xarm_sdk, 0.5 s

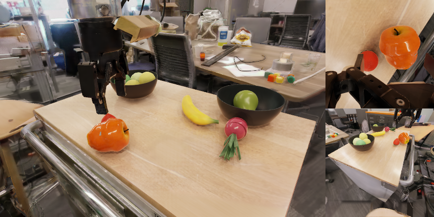R 432 -55 103, -2 -3 -100, -90 -43 3, 87. Camera 207 -385 292, 68 57 -47, 63 -78 -3
arm.set_servo_cartesian([431.7, -55.0, 102.5, 178.5, -1.1, -64.3])
arm.set_gripper_position(841)

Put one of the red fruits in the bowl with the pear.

arm.set_servo_cartesian([410.6, -63.7, 104.2, 180.1, -0.2, -63.4])
arm.set_gripper_position(846)
